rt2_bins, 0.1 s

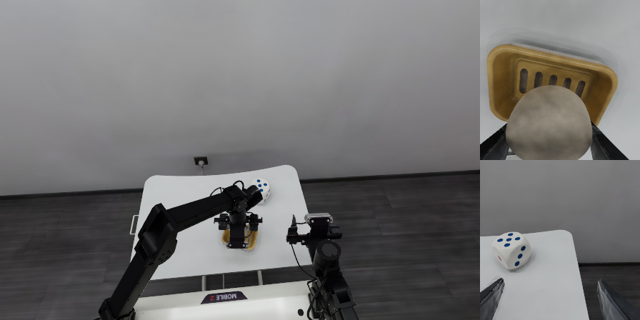R 242 -301 185, 97 -3 -25, -4 -100 -2, 83. L 276 -70 68, 1 -1 -100, 12 99 -1, 65. Camera -88 -61 952, 62 -4 -79, -9 -100 -2

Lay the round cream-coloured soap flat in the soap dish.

0 128 128 128 128 128 128 0 127 127 128 128 128 127 180
